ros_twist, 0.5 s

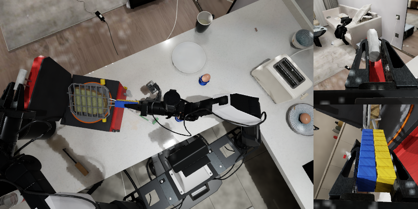R 392 88 267, 59 80 -7, 33 -32 -89, 32. L 543 314 466, 77 -63 7, -62 -77 -11, 16. Camera 246 45 865, 15 -9 -98, -50 -86 0

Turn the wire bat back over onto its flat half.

right_twist: {linear: {x: -0.019, y: -0.023, z: 0.089}, angular: {x: -1.04, y: -1.40, z: 0.02}}
right_gripper: {position: 0.000}
left_twist: {linear: {x: 0.000, y: 0.000, z: 0.000}, angular: {x: 0.00, y: 0.00, z: 0.00}}
left_gripper: {position: 0.002}
